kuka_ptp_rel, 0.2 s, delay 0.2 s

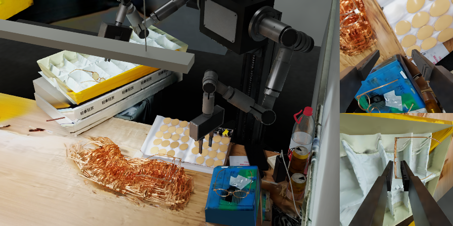R joints 152 -77 -95 -92 19 127 -86, 505 -330 312, 43 3 -90, 90 7 43, 12. L joints -120 -80 126 -104 -29 121 37, 419 323 165, 1 1 -100, -99 -14 -1, 53. Camera 1309 1298 1375, -46 -64 -62, -81 59 0

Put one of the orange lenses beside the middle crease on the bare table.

R: PTP_REL {A1 -0.71, A2 -0.62, A3 1.29, A4 -0.60, A5 -1.24, A6 0.01, A7 -0.72}
R: GRIP(11.0)
L: PTP_REL {A1 2.16, A2 -2.29, A3 4.57, A4 1.17, A5 2.88, A6 -2.60, A7 -0.47}
L: GRIP(53.6)
